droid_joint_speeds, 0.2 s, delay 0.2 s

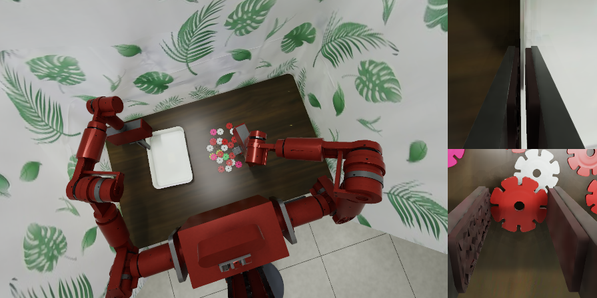R joints 56 101 -38 -97 -23 -51 145, 287 -147 47, 1 7 -100, 99 14 2, 30. L joints -42 102 -106 53 -9 95 -13, 433 260 36, -35 -13 -93, -8 -98 16, 2. Camera 201 -28 926, 13 -5 -99, -30 -95 1

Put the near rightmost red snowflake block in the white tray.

[-0.10, -0.16, 0.35, 0.22, -0.02, 0.00, -0.35, 0.74, 0.00, 0.00, 0.00, 0.00, 0.00, 0.00, 0.00, 1.00]
